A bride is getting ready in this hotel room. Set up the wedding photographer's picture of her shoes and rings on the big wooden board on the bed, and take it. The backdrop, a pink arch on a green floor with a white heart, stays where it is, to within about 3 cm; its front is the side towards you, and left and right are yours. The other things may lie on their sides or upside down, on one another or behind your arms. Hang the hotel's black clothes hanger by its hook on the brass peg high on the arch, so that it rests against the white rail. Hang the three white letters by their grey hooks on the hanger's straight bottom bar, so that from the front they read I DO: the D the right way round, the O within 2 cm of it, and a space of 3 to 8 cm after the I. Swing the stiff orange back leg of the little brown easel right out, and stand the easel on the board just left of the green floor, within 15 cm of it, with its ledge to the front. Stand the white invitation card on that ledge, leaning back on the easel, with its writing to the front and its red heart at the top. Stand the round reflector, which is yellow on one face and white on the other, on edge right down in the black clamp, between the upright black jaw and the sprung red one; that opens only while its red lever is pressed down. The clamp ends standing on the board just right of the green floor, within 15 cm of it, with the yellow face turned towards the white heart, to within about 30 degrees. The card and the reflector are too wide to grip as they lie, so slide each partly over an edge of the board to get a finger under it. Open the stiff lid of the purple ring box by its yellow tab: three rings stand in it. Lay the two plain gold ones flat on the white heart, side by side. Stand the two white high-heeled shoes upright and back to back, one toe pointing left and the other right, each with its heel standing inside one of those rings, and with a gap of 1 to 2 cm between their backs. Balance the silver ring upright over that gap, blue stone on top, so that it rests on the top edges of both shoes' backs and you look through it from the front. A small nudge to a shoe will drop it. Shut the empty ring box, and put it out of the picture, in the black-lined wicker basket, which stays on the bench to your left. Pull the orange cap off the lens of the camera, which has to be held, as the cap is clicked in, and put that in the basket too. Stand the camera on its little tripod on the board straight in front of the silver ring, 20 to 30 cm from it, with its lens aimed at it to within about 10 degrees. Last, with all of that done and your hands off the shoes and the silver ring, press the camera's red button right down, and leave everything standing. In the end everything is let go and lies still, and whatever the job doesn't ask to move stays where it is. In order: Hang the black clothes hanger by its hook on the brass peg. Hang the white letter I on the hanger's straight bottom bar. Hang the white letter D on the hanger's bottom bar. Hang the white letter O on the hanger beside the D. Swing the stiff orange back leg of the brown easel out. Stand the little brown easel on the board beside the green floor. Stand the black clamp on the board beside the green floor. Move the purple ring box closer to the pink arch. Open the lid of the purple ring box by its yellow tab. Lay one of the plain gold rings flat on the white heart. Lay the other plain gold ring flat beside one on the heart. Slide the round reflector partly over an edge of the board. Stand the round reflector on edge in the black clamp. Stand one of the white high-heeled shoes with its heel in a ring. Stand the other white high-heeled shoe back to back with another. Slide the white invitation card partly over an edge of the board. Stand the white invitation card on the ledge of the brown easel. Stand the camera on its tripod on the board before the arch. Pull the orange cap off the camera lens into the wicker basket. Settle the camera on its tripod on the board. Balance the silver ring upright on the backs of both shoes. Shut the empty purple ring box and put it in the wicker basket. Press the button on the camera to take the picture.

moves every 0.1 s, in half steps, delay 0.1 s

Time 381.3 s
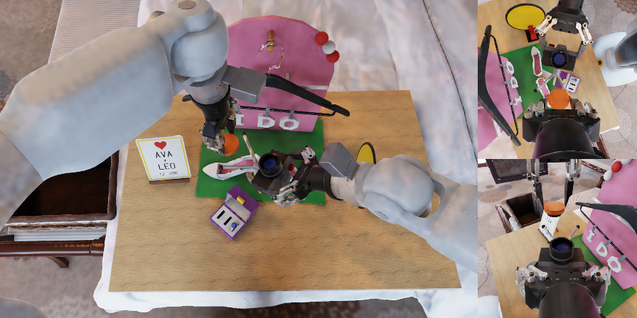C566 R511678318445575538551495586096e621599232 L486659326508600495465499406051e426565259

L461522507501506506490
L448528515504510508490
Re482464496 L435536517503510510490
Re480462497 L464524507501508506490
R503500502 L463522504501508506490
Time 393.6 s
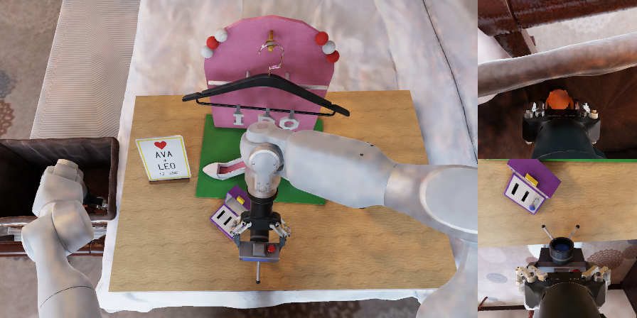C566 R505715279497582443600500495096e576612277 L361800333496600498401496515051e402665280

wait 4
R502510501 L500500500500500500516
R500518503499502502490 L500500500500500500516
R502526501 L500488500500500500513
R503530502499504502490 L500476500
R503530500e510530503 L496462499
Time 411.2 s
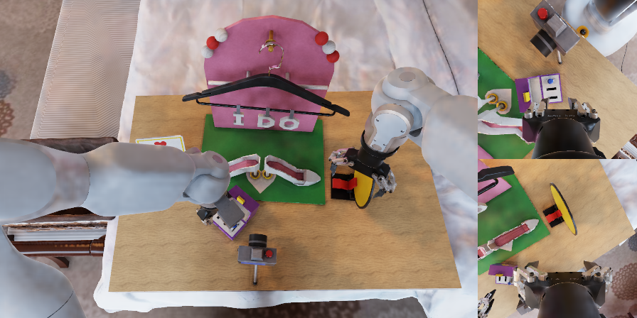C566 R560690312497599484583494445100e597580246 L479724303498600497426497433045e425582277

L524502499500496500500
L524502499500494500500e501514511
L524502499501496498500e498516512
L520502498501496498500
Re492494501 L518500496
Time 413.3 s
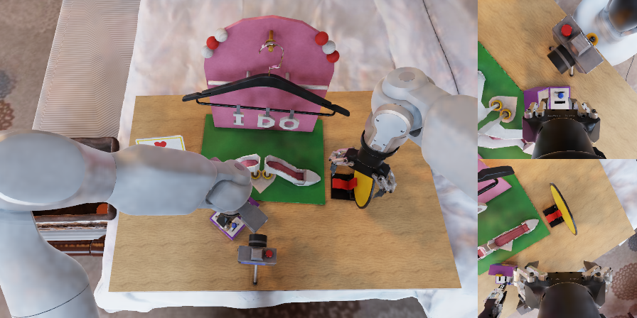C566 R560690312497599484583494445100e596579246 L488730301499600497433497426045e429590284

L499532502e496530518
L497536500500496500500e496534518
L501528498
L503520500
L502516501
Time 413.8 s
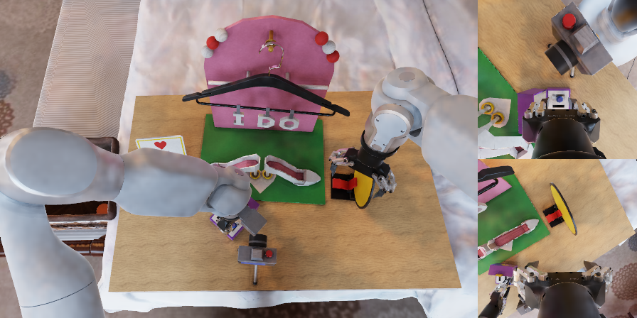C566 R560690312497599484583494445100e596579246 L488737301499600496434497425045e429596288

L500516503
L498516503
L496516502
L496516502
L497512500
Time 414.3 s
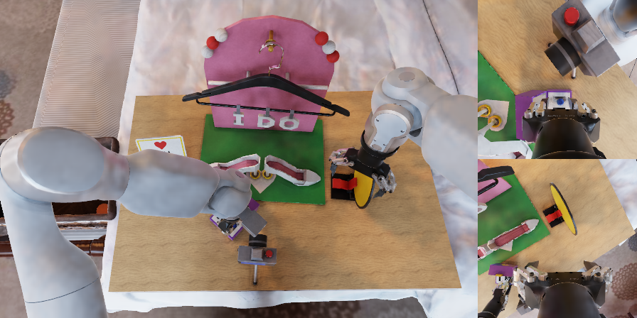C566 R560690312497599484583494445100e596579246 L489740301500600496434497425045e430598289

L497506500500500500475
L498502503500500500475
L498502503500500500483
L498502503502500501490
L496502502502500501490
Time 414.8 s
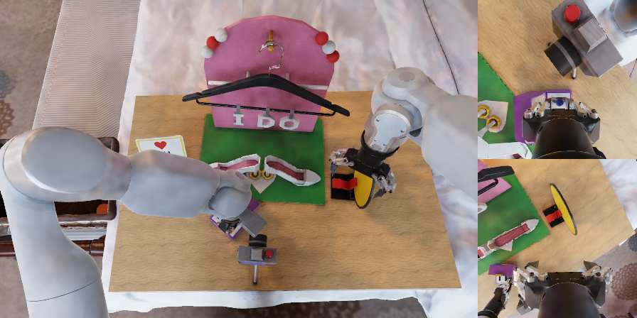C566 R560690312497599484583494445100e596579246 L489741301500600496434497425031e430599289

L497502500500500500490
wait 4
L497486500
L496472502
L493454509500508500490
L492444514500514500490
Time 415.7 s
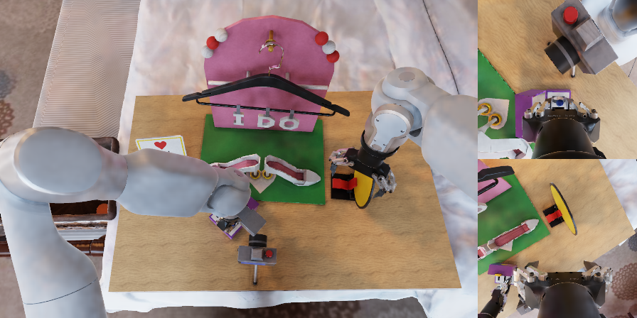C566 R560690312497599484583494445100e596579246 L488738301499600496434496425031e429596288

L485440529502522501490
L481440536500528500490e471470475
L487440551503530500490e473478479
L498440560501532498490
L513442564501534498490
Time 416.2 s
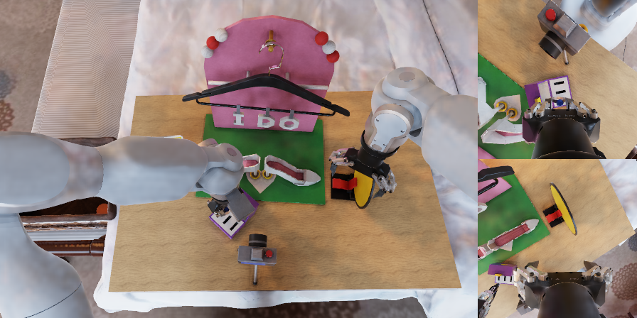C566 R560690312497599484583494445100e596579246 L484724309498600495417495444031e425589282

L520446572503534500490
L531454568503532500490
L537458565503528500490
L531472548501522498490e509518515
L535478546501522498490e511526519
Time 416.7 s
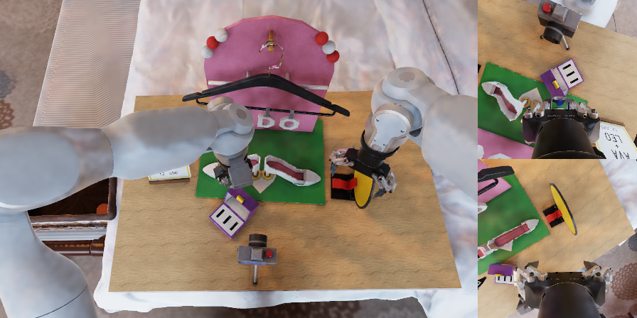C566 R560690312497599484583494445100e596579246 L489712324497600497405496470031e430588283

L543478549500524500490
L544478548501522498490
L545482543501520498490e521532522
L540488540500518500490e517540524
L544492532500516497490
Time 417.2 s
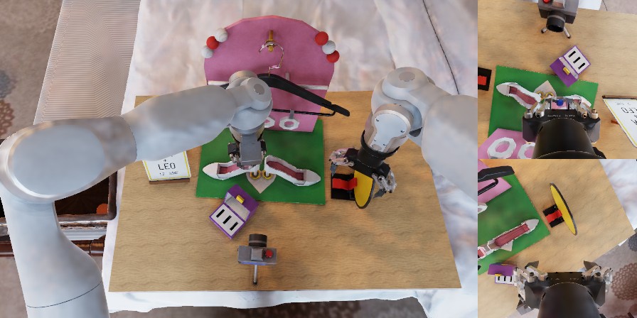C566 R560690312497599484583494445100e596579246 L498708335496600497401495490031e435594288

L534492527501512498490
L519494515501506498490
L516496512500506500490e494532513
L517496511500508500490e492540517
L524498509500506497490
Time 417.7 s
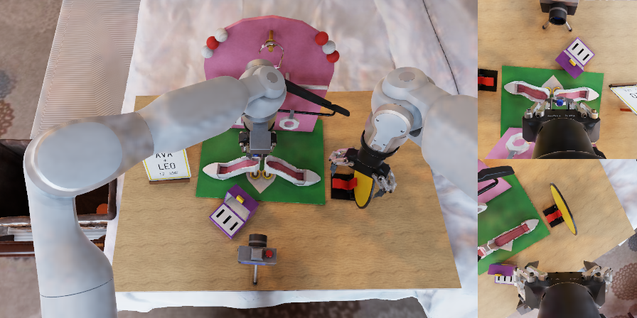C566 R560690312497599484583494445100e596579246 L504707341495600498400495499031e438600291

L518496509501504498490
L514496511500506500490
L514496508500506500490e503524510
L515496510500504500490e500528510
L515498504
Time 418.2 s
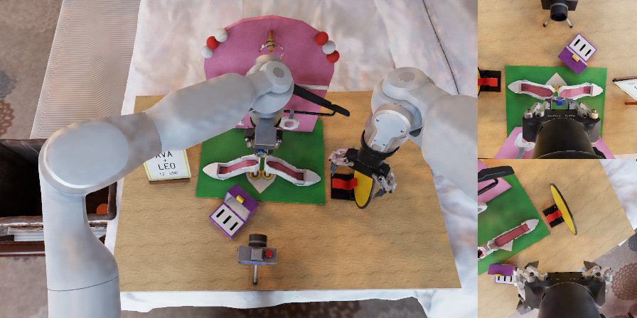C566 R560690312497599484583494445100e596579246 L507707343495600498400495504031e439605293

L506498505
hold
hold
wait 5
L501510498501502498490
L500520497
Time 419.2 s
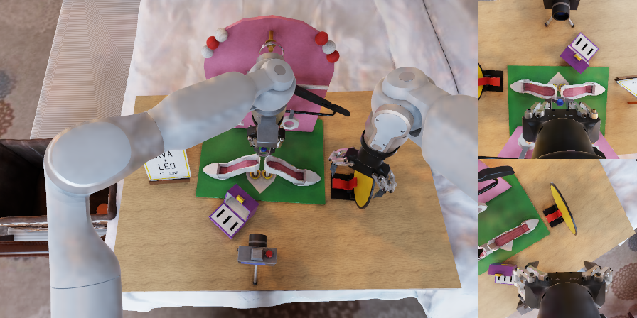C566 R560690312497599484583494445100e596579246 L508707344496600498400496505031e440607294

L499518494
L498514496
L498516499e489522507
L497518498e487526507
L501514496
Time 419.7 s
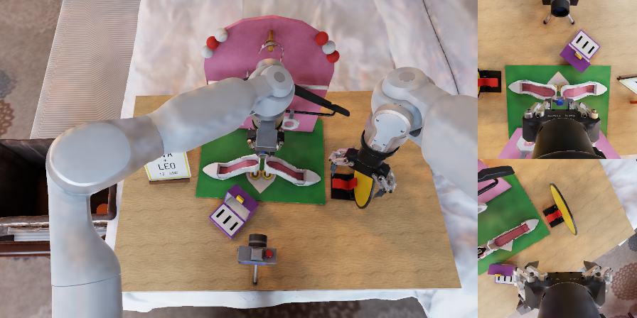C566 R560690312497599484583494445100e596579246 L508711344496600499400496505031e439610295

L501508498
L500510497
L501510498
L500510497
L498506499
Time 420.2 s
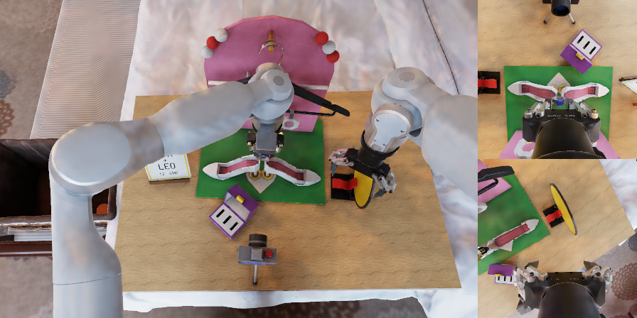C566 R560690312497599484583494445100e596579246 L509713343496600499400496505031e438612295

hold
hold
hold
L497502500500500500514
L500502500500502500509
L500502500500500500506
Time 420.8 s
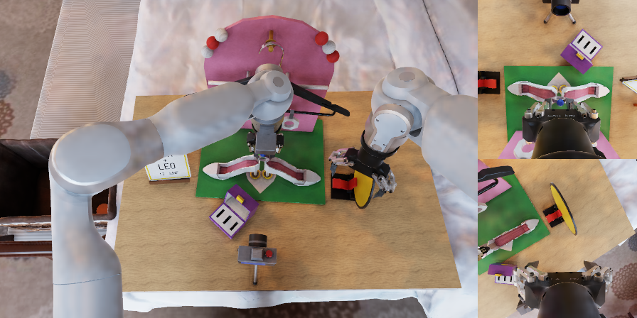C566 R560690312497599484583494445100e596579246 L508713343497600499400497506036e438612295

hold
hold
hold
L501486498
L500470500
L499442504
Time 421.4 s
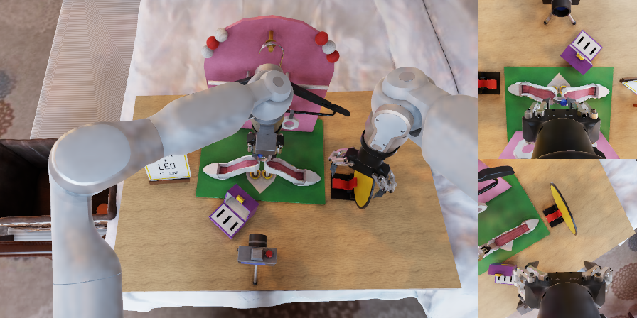C566 R560690312497599484583494445100e596579246 L508712343496600498400497505040e438612295

L502424504
L503422505
L501430506
L501460506
L502482507
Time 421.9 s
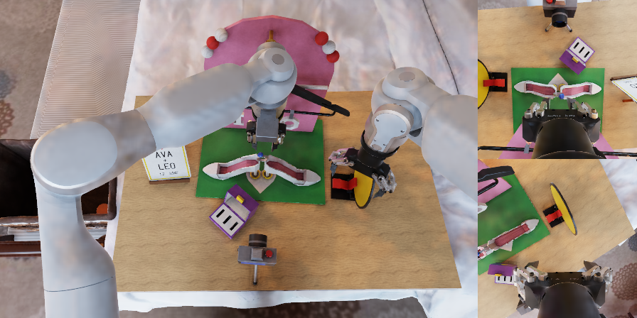C566 R560690312497599484583494445100e596579246 L508697343496600498400496506040e437605293

L500496503
L500496503
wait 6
L497506500499502492507
L494512501500502484507
L486524502498500480505
L490528497496502476500
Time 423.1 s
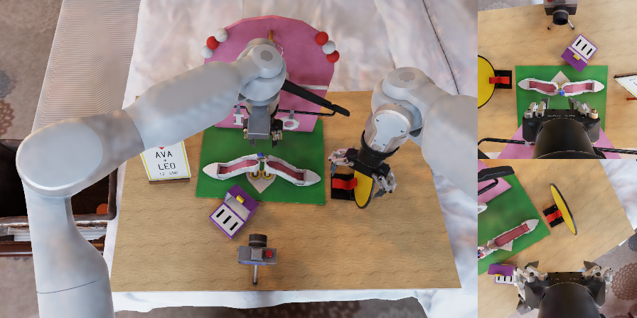C566 R560690312497599484583494445100e596579246 L508697344504600499400504506046e432606292

L492520497497502485500
L492516497497500488500
L498514496498502486500
L488520498498500486500e454540497
L495516496499500489500e463538499
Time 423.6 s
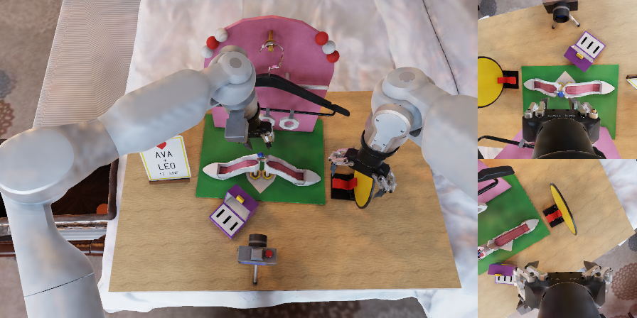C566 R560690312497599484583494445100e596579246 L505702345518598497402519507046e421611291

L498514496497500488500
L500514497498502486500
L494514498499502489500
L495510496
L500504497
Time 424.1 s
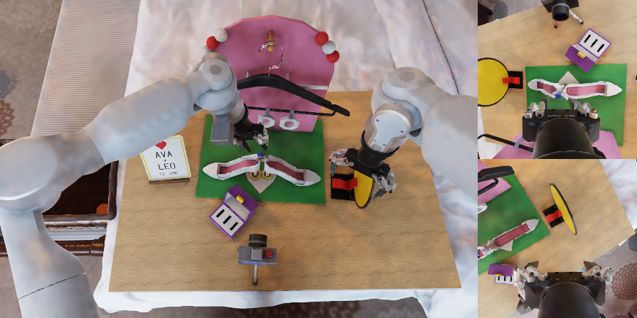C566 R560690312497599484583494445100e596579246 L504705345528596496404528508046e413618290

hold
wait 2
L502510497
L505518497
L508524496498498499500
L509526495
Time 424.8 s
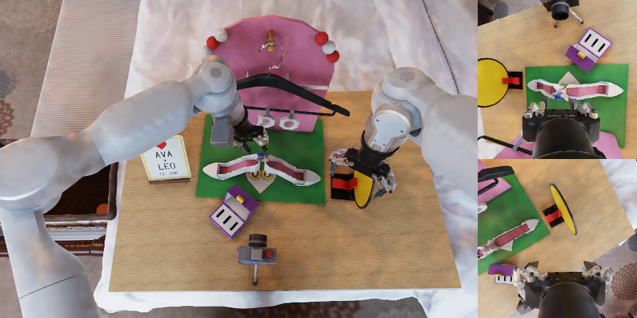C566 R560690312497599484583494445100e596579246 L505707344529596496405529507046e413619291

L505520497
L507516498
L507516498
L506514499
L503514500
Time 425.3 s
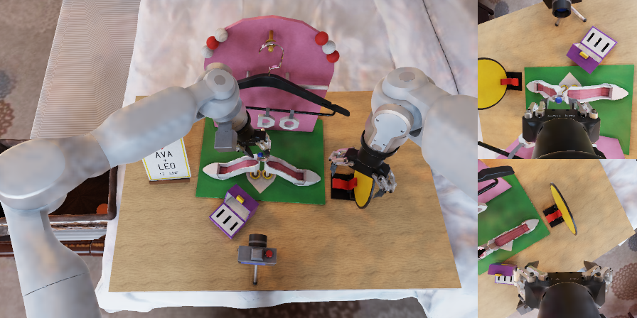C566 R560690312497599484583494445100e596579246 L506711344529596496405530507046e414622291

L504516501e500516503
L503512500
L503508500
L503508502
L502508501500498500477
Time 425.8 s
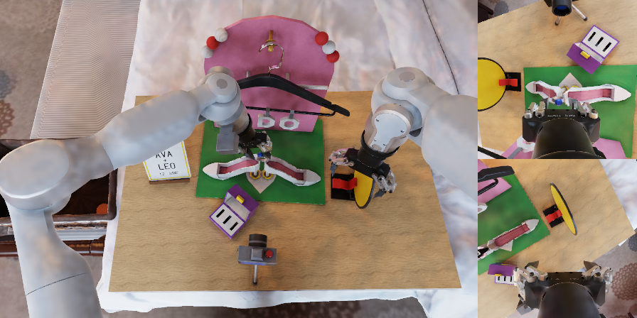C566 R560690312497599484583494445100e596579246 L507714343529596496405530507046e414624292

L502504501500498500477
L502500501500500500484
L500500500500500500493
L500500500500500500493
L500502500500500500493
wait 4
L500496500
L500492500
L500488500502500504490
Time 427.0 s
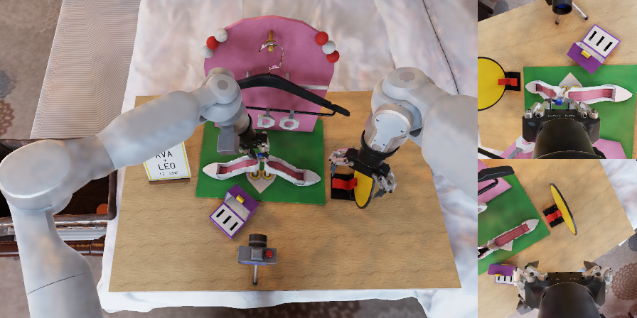C566 R560690312497599484583494445100e596579246 L507714344529595496405530507031e415624292

L500486500501500508490
L502492497502500514490
L499498502502498520490
L499498502503500522490
L499498504501500524490
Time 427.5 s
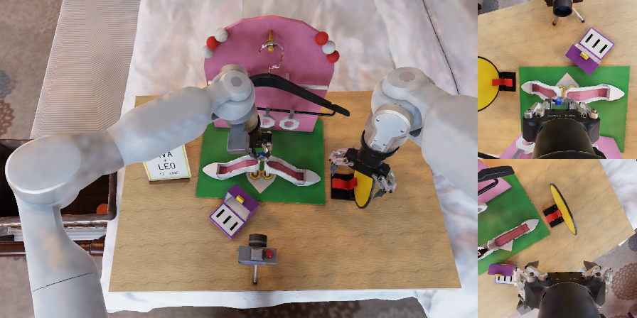C566 R560690312497599484583494445100e596579246 L508713343518598497402518506031e421621294

L499498504501498524490
L499500504503498522490e551490510
L498498503502498520490
L499498502500498516490
L499500502501500508490
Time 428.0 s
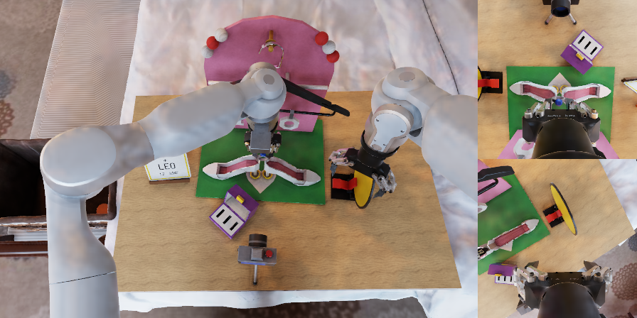C566 R560690312497599484583494445100e596579246 L508712343499600498400499505031e433617296

L499498504
L498498503
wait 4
L499500502
L497502500
L497504500
L497504500
L497504500e504488498
L498506499e507488498
